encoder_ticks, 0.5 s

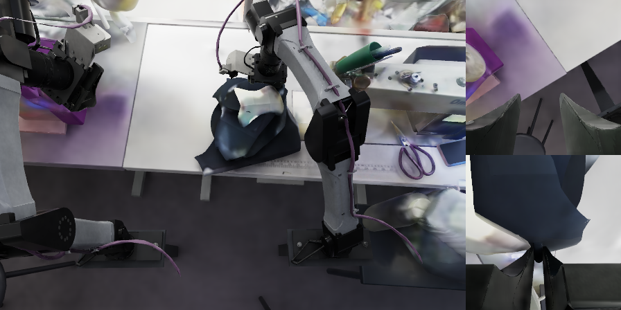R joints 22 132 128 -79 1 -65, 438 -139 111, 11 2 -99, 99 -4 11, 9. L joints 7 87 106 -84 15 45, 298 299 285, 43 -20 -88, -63 -77 -13, 41. Camera -26 -10 818, 33 -1 -94, -1 -100 0
2301,3553,3501,1147,2062,1305,9,2130,3041,3257,1087,2218,2562,41

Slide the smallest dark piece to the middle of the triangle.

2306,3533,3484,1153,2055,1314,0,2130,3041,3257,1087,2218,2562,42
